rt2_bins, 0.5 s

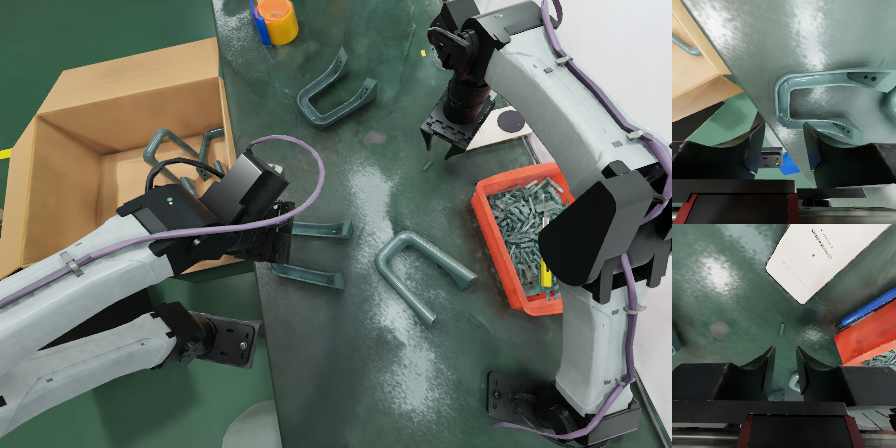R 422 -90 69, 15 -7 -99, -45 -90 0, 33. L 179 200 70, 29 -2 -96, -1 -100 2, 61. Camera 86 14 610, 27 13 -95, 17 -98 -8

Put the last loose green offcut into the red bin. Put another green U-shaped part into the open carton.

0 127 128 127 128 128 128 158 128 127 127 127 129 128 74
